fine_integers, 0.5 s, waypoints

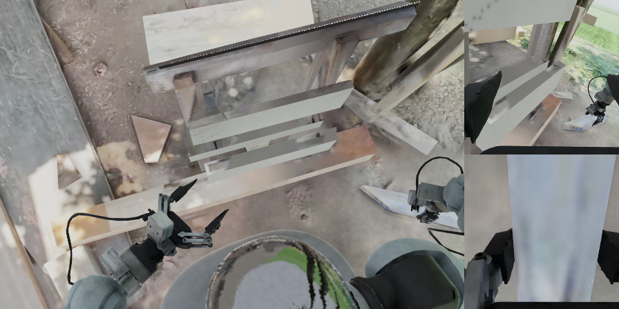R 72 -597 21, 0 0 -100, 82 -57 0, 59. L 267 14 562, 39 -91 -15, -87 -42 26, 92. Camera 122 25 1492, 22 -8 -97, -36 -93 0
7165,-59705,2120,27803,14603,25,5918,26703,1396,56185,17059,-8193,12314,9220

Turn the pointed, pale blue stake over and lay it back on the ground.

7703,-60251,8694,26831,15658,689,1875,26054,-3131,55609,17405,-8942,10375,8198
